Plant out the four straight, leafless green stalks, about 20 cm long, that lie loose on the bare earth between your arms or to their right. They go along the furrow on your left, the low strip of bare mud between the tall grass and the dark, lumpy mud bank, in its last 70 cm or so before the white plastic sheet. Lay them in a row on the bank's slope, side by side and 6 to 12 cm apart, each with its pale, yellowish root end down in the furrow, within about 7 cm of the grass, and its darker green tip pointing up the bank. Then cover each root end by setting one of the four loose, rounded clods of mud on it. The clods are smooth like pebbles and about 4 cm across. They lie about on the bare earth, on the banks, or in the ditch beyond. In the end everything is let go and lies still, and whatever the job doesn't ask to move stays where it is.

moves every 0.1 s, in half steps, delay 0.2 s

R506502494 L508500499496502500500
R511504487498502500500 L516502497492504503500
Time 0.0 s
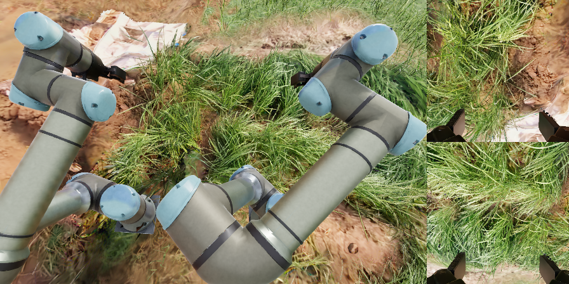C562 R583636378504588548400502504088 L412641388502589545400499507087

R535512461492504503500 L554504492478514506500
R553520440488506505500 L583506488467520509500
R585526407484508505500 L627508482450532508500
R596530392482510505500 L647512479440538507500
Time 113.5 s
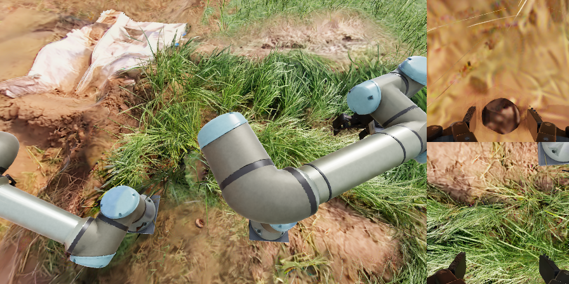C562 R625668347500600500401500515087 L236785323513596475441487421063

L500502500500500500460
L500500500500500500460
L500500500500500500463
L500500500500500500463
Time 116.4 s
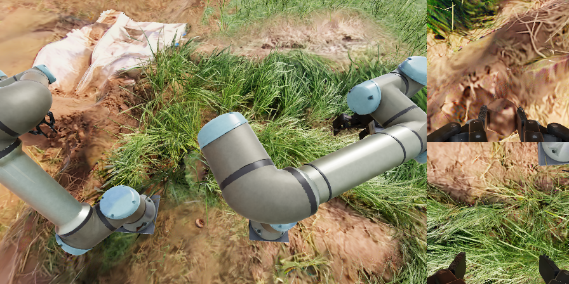C562 R625668347500600500401500515087 L310727388520594474440490420036

L631496608500498496490
L631498608
L629498606500500496490
L626514603
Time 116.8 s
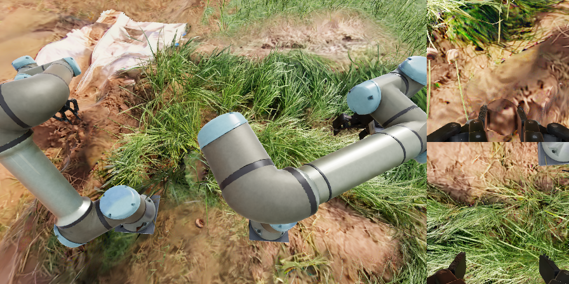C562 R625668347500600500401500515087 L334727407522594474441491420036

L622526603500500496490
L614556595
L609574592500498496490
L605594586
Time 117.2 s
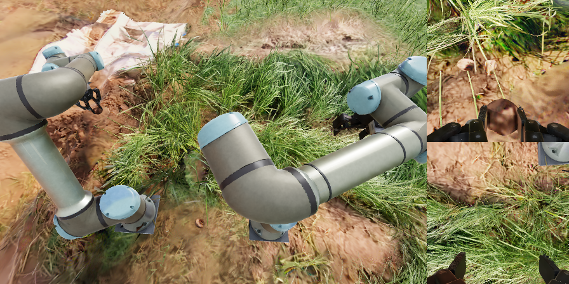C562 R625668347500600500401500515087 L355731425524593473440492420036

L605596586500500496490
L594592579
L586584572
L560560550500498498490
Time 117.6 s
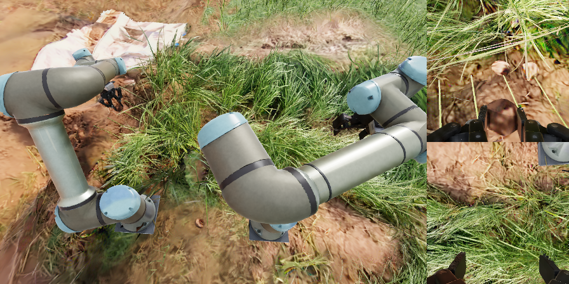C562 R625668347500600500401500515087 L374748440525593473440493420036

L543542535
L519518515
L511508507
hold
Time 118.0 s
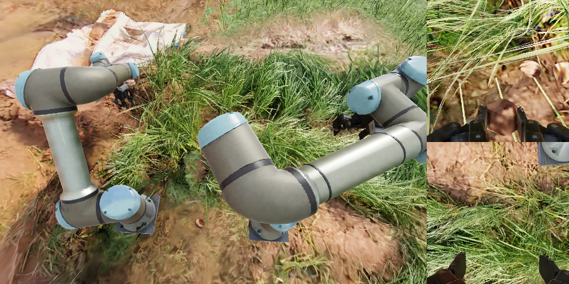C562 R625668347500600500401500515087 L382757447526593473441493420036

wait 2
L504502498
L508504495
L521518484
L534528473
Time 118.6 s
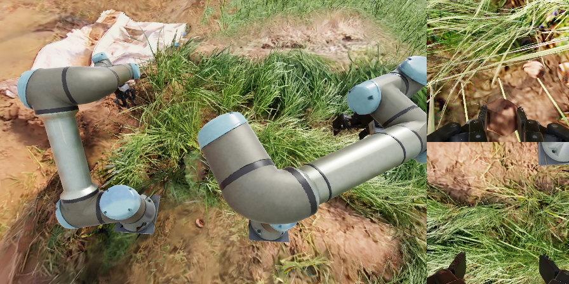C562 R625668347500600500401500515087 L383758447526593473441493420036

L547544460
L555550456
L549550460
L540546469
